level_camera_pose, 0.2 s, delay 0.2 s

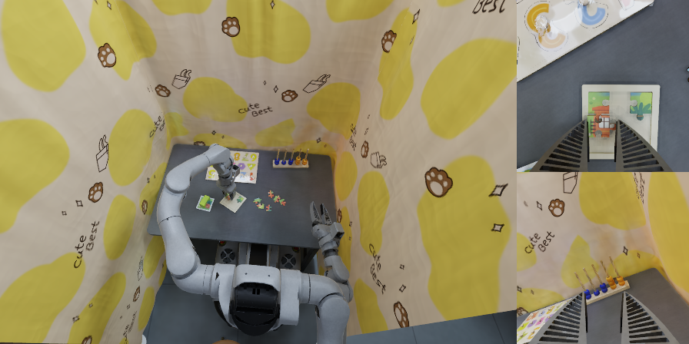R 310 1171 563, -8 17 98, 91 41 0, 47. L -134 1355 706, 0 100 0, 83 0 -56, 35. Camera 1384, 2 84 54, 100 -2 0
R577793391492517598591541500047 L466839426500600500583500444035

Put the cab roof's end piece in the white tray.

L467840427500600500583500444031
